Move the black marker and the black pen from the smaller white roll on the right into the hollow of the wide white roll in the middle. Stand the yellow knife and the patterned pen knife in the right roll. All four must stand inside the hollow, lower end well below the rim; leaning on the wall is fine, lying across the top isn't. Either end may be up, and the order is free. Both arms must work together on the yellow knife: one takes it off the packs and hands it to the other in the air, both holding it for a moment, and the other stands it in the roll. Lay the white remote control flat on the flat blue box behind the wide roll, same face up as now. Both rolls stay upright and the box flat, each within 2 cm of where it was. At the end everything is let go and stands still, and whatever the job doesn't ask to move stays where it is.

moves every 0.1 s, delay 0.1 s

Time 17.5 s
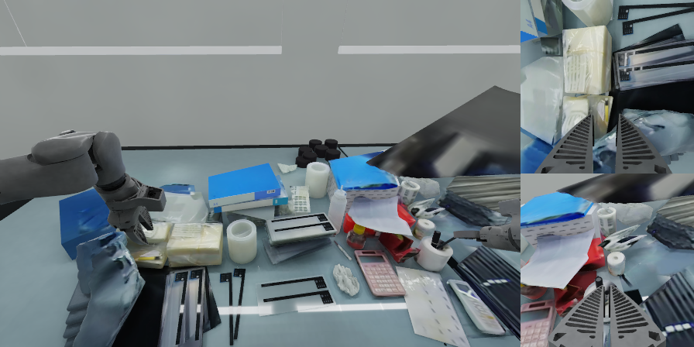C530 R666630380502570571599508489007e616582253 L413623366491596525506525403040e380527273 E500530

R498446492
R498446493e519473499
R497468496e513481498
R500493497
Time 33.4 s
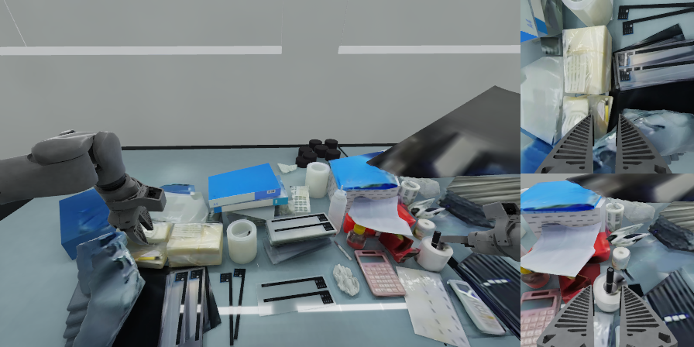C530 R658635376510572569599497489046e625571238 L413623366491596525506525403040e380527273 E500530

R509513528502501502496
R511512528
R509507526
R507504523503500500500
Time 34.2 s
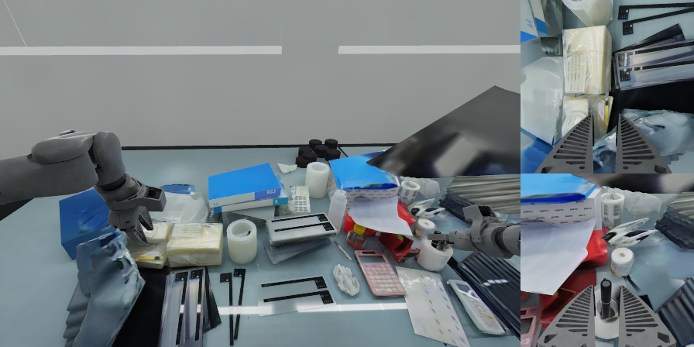C530 R662647391509571570599499488040e623574253 L413623366491596525506525403040e380527273 E500530

R500500501500500500488
R499501500500500500488
R499501500500500500488
R500501500500500500488
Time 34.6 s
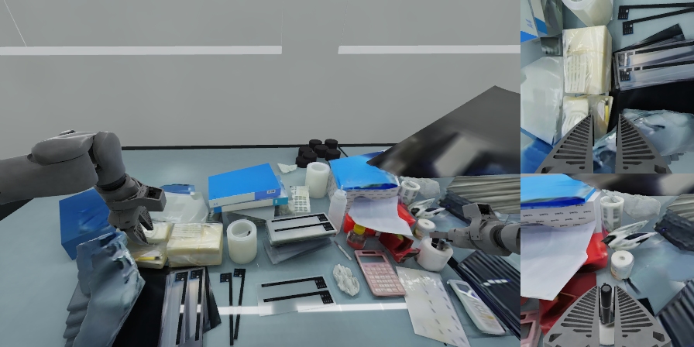C530 R662646392509571570599500488022e622574254 L413623366491596525506525403040e380527273 E500530

R500501500500500500489
R500501500500500500491
R500500500500500500494
R500500500500500500494
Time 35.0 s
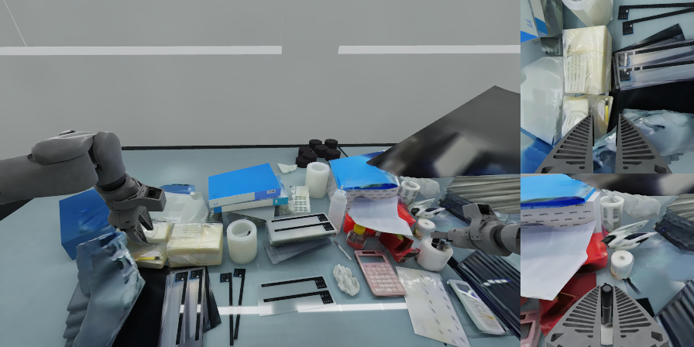C530 R662646392509571570599500488017e622574254 L413623366491596525506525403040e380527273 E500530

R500494502500500500504
R500487503
R501465506
R500448508
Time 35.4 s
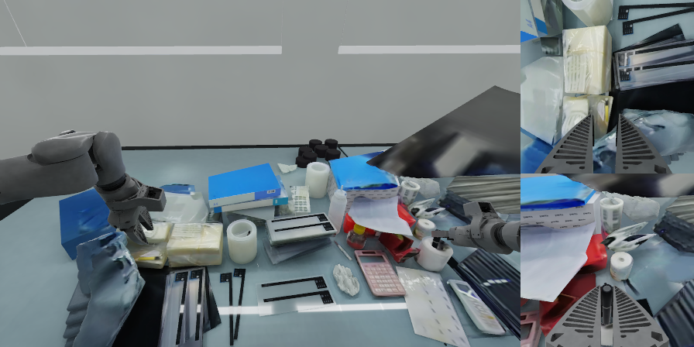C530 R662643393509571570599499488017e623573254 L413623366491596525506525403040e380527273 E500530

R500443507
R499444506e506485513
R499443507e504486517
R499443508
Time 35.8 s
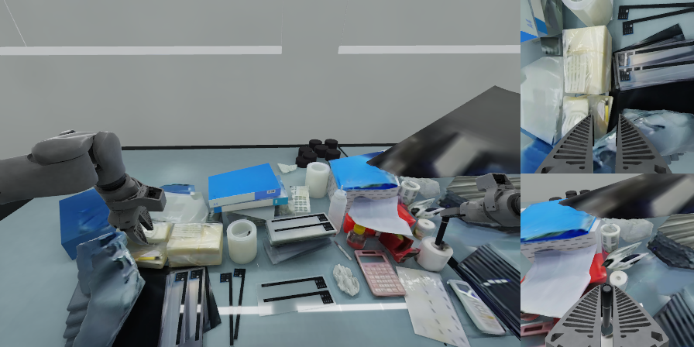C530 R663621395509571570599500487017e626566258 L413623366491596525506525403040e380527273 E500530

R499463506
R499483504
R497497500
R497497500
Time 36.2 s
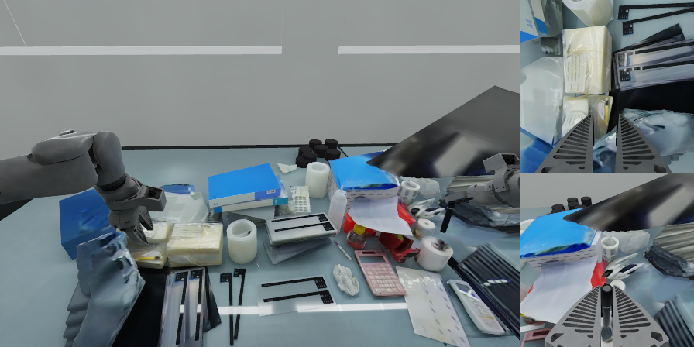C530 R663610397509571570599499488017e628562261 L413623366491596525506525403040e380527273 E500530

R498498500
R498499500
hold
hold
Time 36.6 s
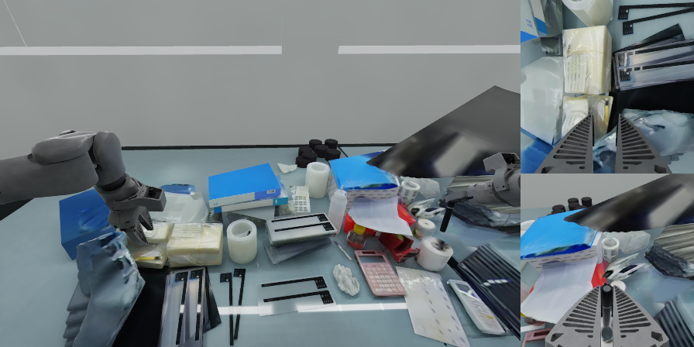C530 R663609397509571570599499488017e628562261 L413623366491596525506525403040e380527273 E500530

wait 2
R485500500500498500500 L499501500
R471500501501495500500 L499503500
R463504500501494501500 L499504501
R462505499500494501500 L499504500
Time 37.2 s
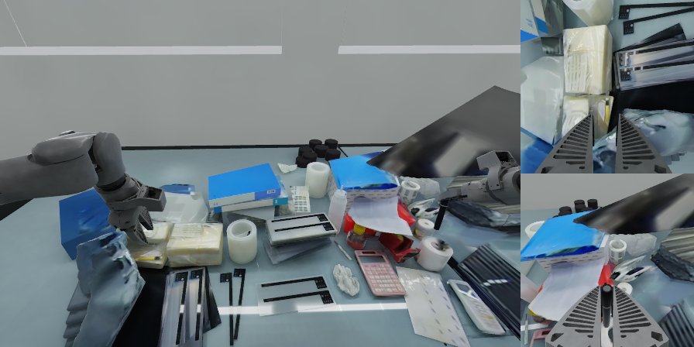C530 R655608398506570571600500492017e627563260 L413624366491596525506525403040e380528273 E500530

R465505499500495501500 L500504500499500499500
R466503500501495500500 L500504500
R463503500501495500500 L499504501
R464503499500495501500 L500504500
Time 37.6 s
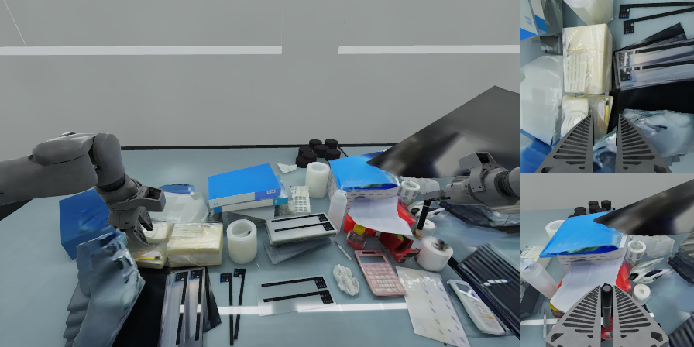C530 R641608398500569573600500500017e626566259 L412625367491597524506525403040e380528273 E500530

R466503499500495501500 L500505500
R466503500501494500500 L500505500
R463502501501494500500e501500495 L500504500499501499500e500495503
R463503501501495501500e501499496 L500504500e500495503
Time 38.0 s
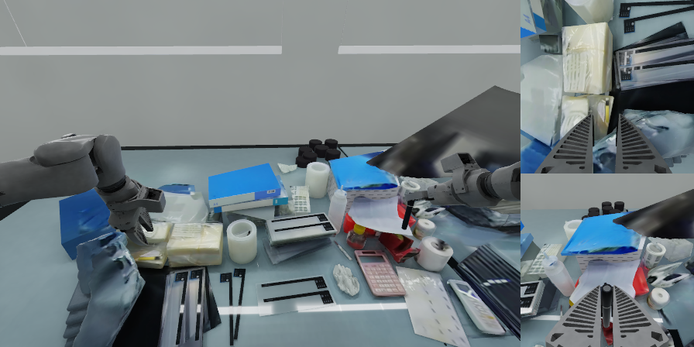C530 R626608398494568573600501507017e625569258 L412627366492597523506524403040e381528274 E500530

R467501501501495500500 L497495507
R466501501501494500500 L498500504
R464499502502494500500 L499503502499500500500
R464497503502495501500 L500503501
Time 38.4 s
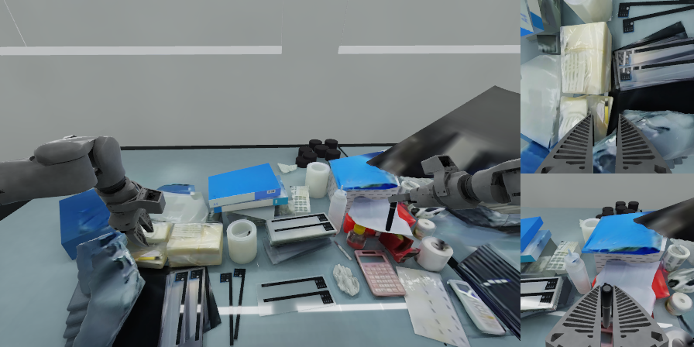C530 R612609398488568573599501515017e625569257 L412627367492597523506524403040e381527274 E500530

R464497503502495501500 L500502501
R465496504502495501500 L499503501
R464496504502495501500 L499504501499500499500
R464495505503495500500 L499504501
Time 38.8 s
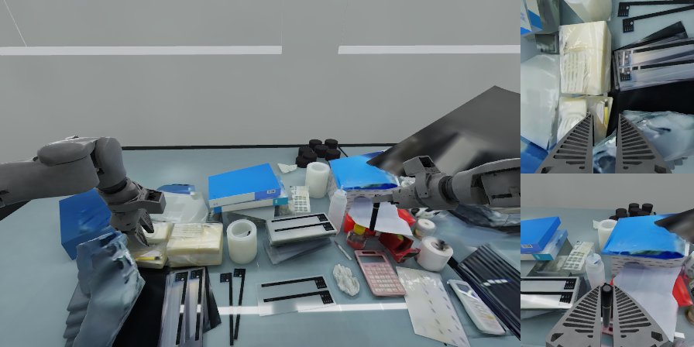C530 R597610399482567572597502522017e624571259 L412628368493597522506523403040e381528275 E500530

R464495504503495501500 L499503501
R464495504502495501500e499500506 L500504501e501496503
R464496504502495501500e498500508 L500504500e501495504
R466492505503495500500 L498495507
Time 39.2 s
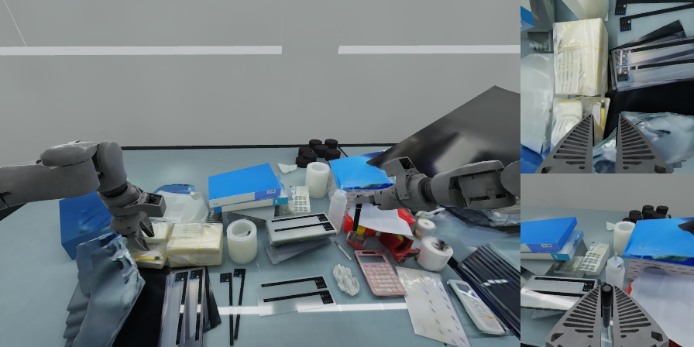C530 R582610399476566572595503530017e622572261 L411631367493598521506521402040e381528276 E500530

R465494505503494501500 L499499504
R464494505502494501500 L500503501499500499500
R465494505503495500500 L500503501
R466492505503495500500 L500503501
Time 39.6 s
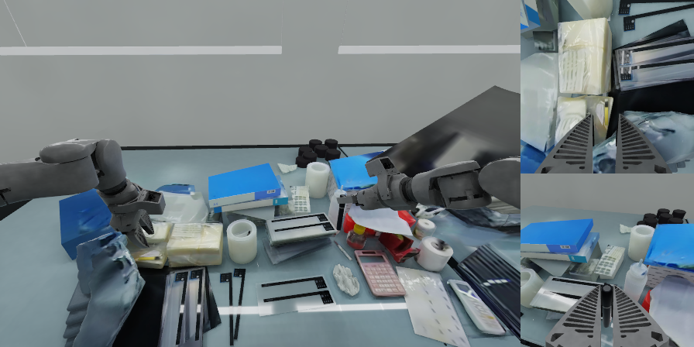C530 R567610399470564570593503537017e621574265 L411630369494597521507522403040e381527276 E500530

R466495505502495500500 L500504500
R468494506503495500500 L500504500
R467494505503495500500 L500504500499501500500
R465495504502495501500 L500504500
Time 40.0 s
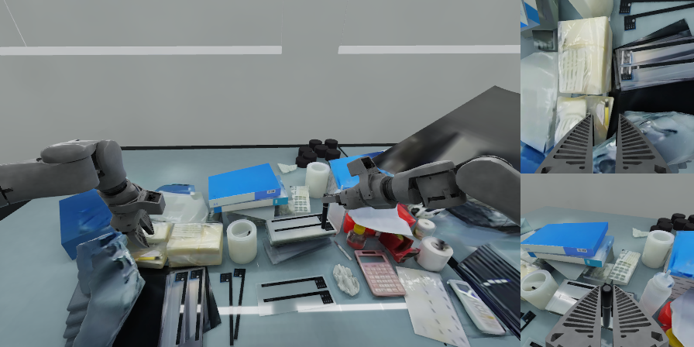C530 R553609400464563569590503544017e617576270 L410631369494598521507521403040e381528277 E500530

R466494505503495500500 L499503501
R466494505503495500500 L499503501499500500500
R466495505502495500500 L499503501499500499495e501495504
R466495505502495500500 L500503501499500499495e501494504
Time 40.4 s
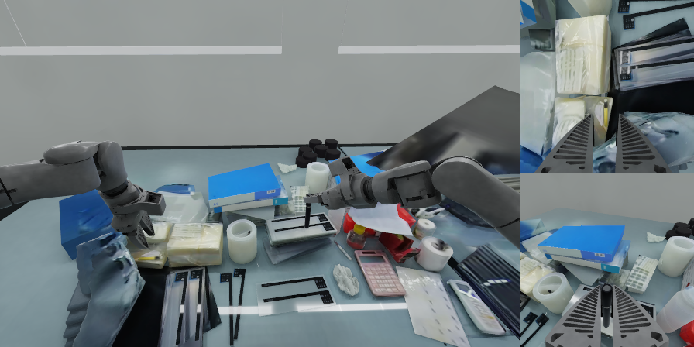C530 R538609400458561567586503551017e612579275 L410634368495598519506519402038e382528278 E500530

R467495506503496500500 L498495508
R468496506503496500500 L499499505
R467496505502495500500 L500503501
R466496505502495501500 L500503501
